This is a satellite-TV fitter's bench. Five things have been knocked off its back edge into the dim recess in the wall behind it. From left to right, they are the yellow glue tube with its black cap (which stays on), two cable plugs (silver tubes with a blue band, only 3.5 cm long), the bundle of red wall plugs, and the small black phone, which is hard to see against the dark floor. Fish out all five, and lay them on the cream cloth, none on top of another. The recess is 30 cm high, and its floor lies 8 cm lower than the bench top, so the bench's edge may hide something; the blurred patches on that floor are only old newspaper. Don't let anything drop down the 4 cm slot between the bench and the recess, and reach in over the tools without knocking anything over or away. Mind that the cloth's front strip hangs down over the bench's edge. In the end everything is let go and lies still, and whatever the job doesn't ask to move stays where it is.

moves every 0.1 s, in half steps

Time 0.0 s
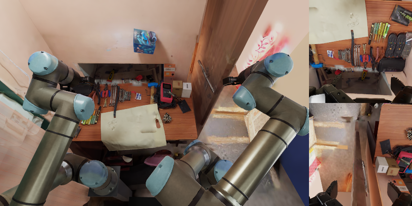C557 R595665385501587548400502499087 L409665386499589546400501498087

L500500500501542521470
L500500500499584543470
L500500500499614560471
L500500500499614560487
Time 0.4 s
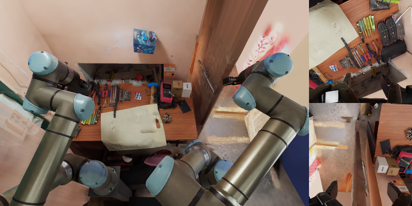C557 R595665385501587548400502499087 L409665386500589546414476546057

L500498500499614560500
L500498500499614560500
L502498501499614558500
L501498502499616558500
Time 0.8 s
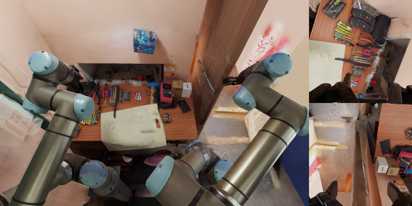C557 R595665385501587548400502499087 L410665386500589546479455587058

L502498501499574537500
L500498500500530516500
hold
hold
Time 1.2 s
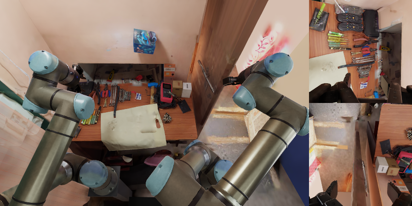C557 R595665385501587548400502499087 L410665386499589545504455589058

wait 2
L501500504
L506504516502504501500
L512510532501510502500
L518516548503518503500
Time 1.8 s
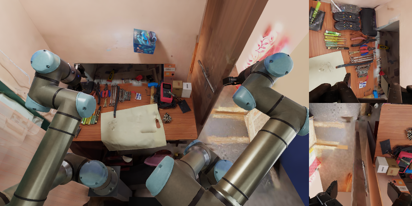C557 R595665385501587548400502499087 L411666390500589546508454588058

L523522564505522503500
L527528577507528504500
L530534591509532506500
L533542597510536509500
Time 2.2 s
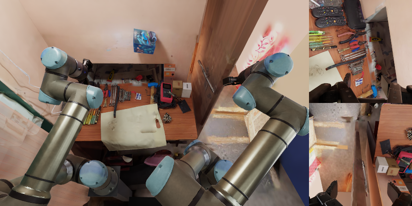C557 R595665385501587548400502499087 L416671404506586550525450583058

L533550606512538511500
L532558609513540512500
L529564611517544515500
L526572608519546515500
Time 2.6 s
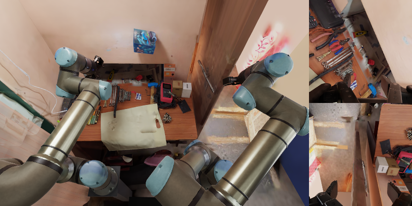C557 R595665385501587548400502499087 L422681424513582556549446568058

L522580605520548518500
L517586602522548518500
L513592594526548521500
L509596585527548524500
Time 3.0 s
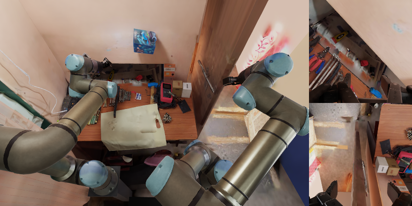C557 R595665385501587548400502499087 L425697442522575562573445541058

L506598574528548526500
L502600563528546526500
L499600551530544526500
L496598538530542526500
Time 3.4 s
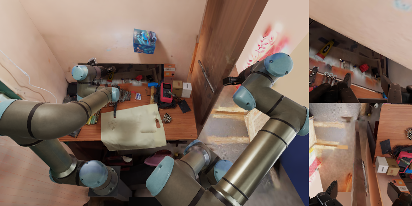C557 R595665385501587548400502499087 L426714453529567568589454507058

L492594529532542529500
L491590518530538528500
L492584508530534528500
L492580500528532526500
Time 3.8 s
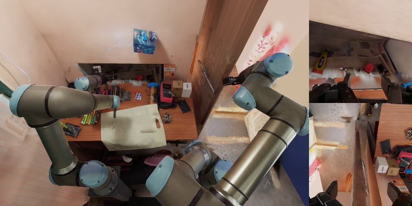C557 R595665385501587548400502499087 L424730456535559573594472478058

L491572494526530525500
L490564489525526523500
L491554485522522520500
L493546486518518517500
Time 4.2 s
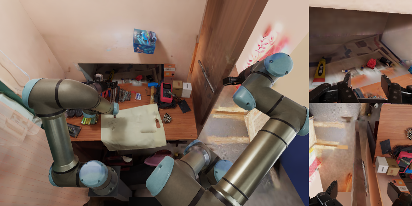C557 R595665385501587548400502499087 L423741454539552576591490460058

L495536488515514514500
L497526489512510511500
L496516493507506506500
L499508496
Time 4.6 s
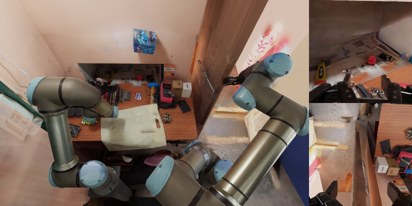C557 R595665385501587548400502499087 L422746453540550577589498455058

L498504499
hold
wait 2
L496508515498498501500
L483526551493490502500
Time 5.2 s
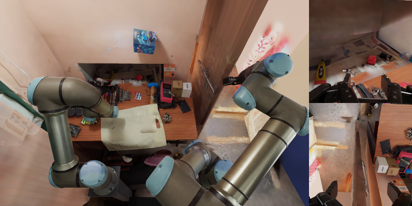C557 R595665385501587548400502499087 L421747454539551577589498455058

L465552603487482503500
L450576644479474503500
L438590668474468504500
L429594670474466506500
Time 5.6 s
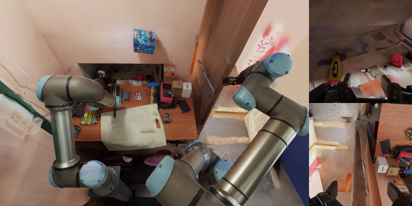C557 R595665385501587548400502499087 L412760479526561575596496471058

L428592657476466506500
L435580632478470507500
L447562600482474506500
L465540561488484505500
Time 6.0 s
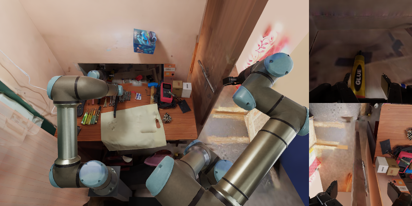C557 R595665385501587548400502499087 L402773502510571569599497489058

L485518525495492503500
L497506505
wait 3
L499510504498500501500
L498518508
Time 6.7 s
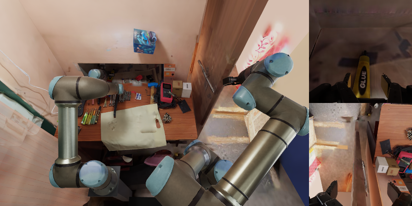C557 R595665385501587548400502499087 L400776504508573568600498491058

L497526510493502502500
L497526510493502502500
L497524510491502502500
L496524509493500502500
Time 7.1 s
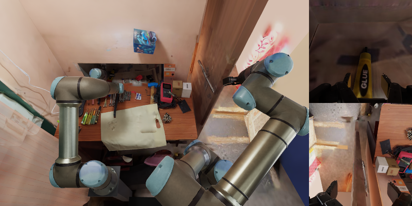C557 R595665385501587548400502499087 L400780506507576565600499490058

L496524509491500502500
L496526509491500504500
L499526510491502504500
L499526510491502504500
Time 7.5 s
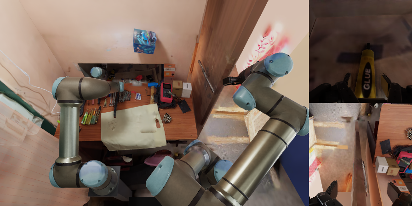C557 R595665385501587548400502499087 L399785508506579561599500490058

L502520509493502502500
L502514507494500500500
L501508502498500499460
L502504501498500499460
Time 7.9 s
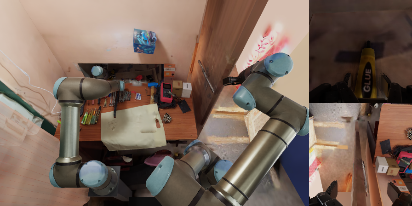C557 R595665385501587548400502499087 L399787509506581558599500490049

L501502498500500500460
L501502498498500499460
L501500498500500500463
L501502498500500500463
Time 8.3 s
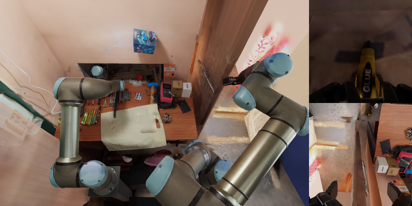C557 R595665385501587548400502499087 L400787509506581558599500490036

L501500498500500500463
hold
hold
hold
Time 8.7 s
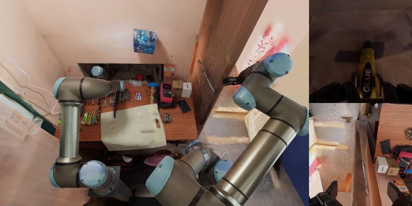C557 R595665385501587548400502499087 L400787509506581558599500490036

hold
L507496498502494501490
L513490497504490499490
L530472489511476499490
L541456484515468498490
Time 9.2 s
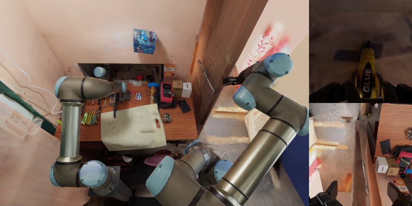C557 R595665385501587548400502499087 L403785507501579561600500499036

L552446476521462499490
L552446474523462500490
L553446470525462500490
L551446470523462500490
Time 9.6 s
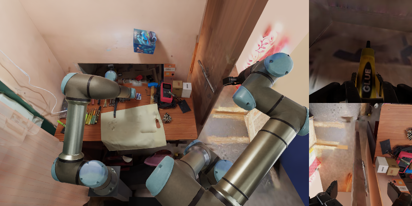C557 R595665385501587548400502499087 L412776502485570569597498523036

L552448468524464502490
L550448467524464504490
L553448464526464505490
L551446464524462504490
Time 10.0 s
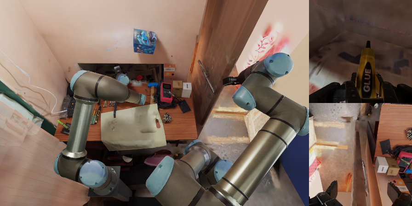C557 R595665385501587548400502499087 L421767496466559573589496544036

L551446462525464507490
L551446462525464508490
L551448462524464510490
L551448462522464510490
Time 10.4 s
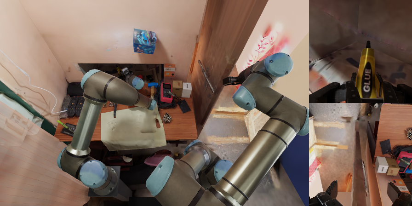C557 R595665385501587548400502499087 L431759489446546571577493563036

L547452463520466511490
L544454466520470511490
L526472480513482507490
L512484493506492502490
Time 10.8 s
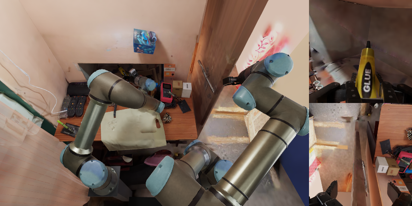C557 R595665385501587548400502499087 L437752484433536565567491574036

L500496500
L500496500
L499496502
hold
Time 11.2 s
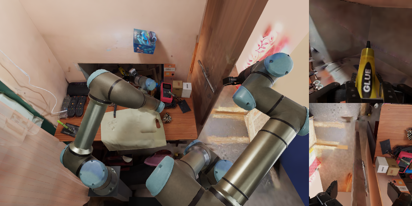C557 R595665385501587548400502499087 L437752484433536565566491574036

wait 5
L510498492501502498490
L538492475497508495490
L577484442492514490490
L610478404486520484490
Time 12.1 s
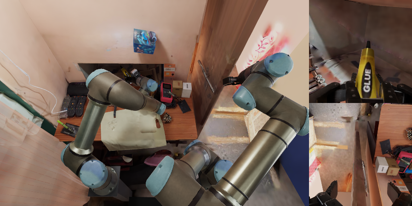C557 R595665385501587548400502499087 L446750478438541567570489571036

L624480363481522478490
L624484326475524477490
L606496292471524476490
L575508267468522479490
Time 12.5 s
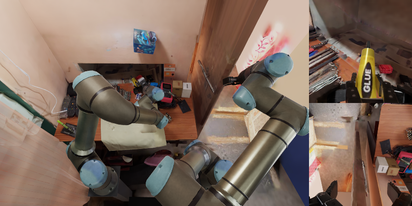C557 R595665385501587548400502499087 L466748446456559567578489561036

L538522251466516481490
L502532253466512487490
L469542269468508490490
L447546298472506495490
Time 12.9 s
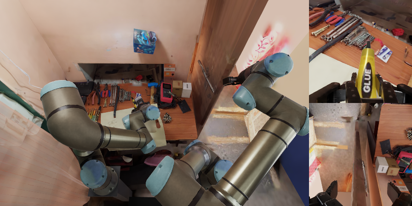C557 R595665385501587548400502499087 L466753402466575556582494557036

L437546337476502498490
L442538380481502501490
L461526426489500501490
L482512466
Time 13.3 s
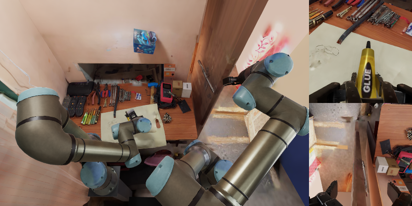C557 R595665385501587548400502499087 L458759382467581548582500557036

L494504490
hold
hold
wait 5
L500508500
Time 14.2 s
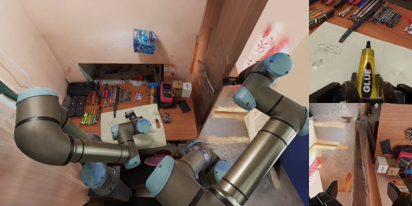C557 R595665385501587548400502499087 L457760381466581548582500557036

L500516500
L501524502
L499524502
L500518500
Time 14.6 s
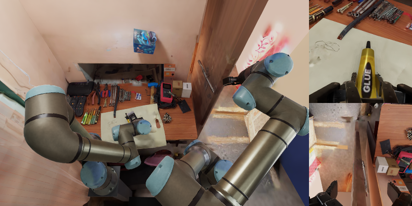C557 R595665385501587548400502499087 L457763381466581548582500557036

L500514500
L502506501500500500519
L500504500500500500519
L500498500500500500519
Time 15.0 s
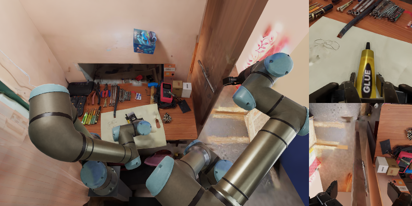C557 R595665385501587548400502499087 L457765381466581548582500557047

L500500500500500500515
hold
hold
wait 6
L500472508503504503500
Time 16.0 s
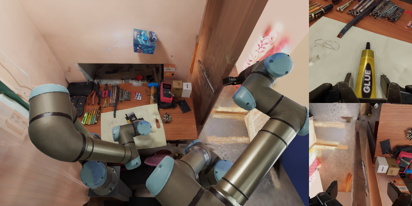C557 R595665385501587548400502499087 L457764381466581548582501557055

L502446517509508506500
L504416540517516513500
L505408559525522517500
L507406576528526518500
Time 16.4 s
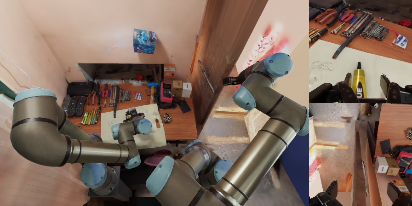C557 R595665385501587548400502499087 L458750389466572560588501548055

L508414581530526518500
L507424583531526516500
L507428584531526516500
L505432584531526514500
